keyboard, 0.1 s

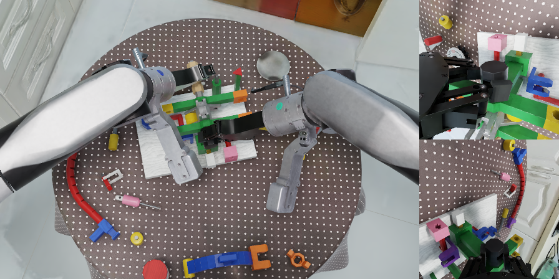R 3 950 325, -72 70 2, -69 -71 -15, 24. L -27 950 436, 37 81 45, -85 49 -18, 29. Camera 1075, 0 95 32, 100 0 0

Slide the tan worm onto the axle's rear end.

R> x24 L> d1 s2 x29
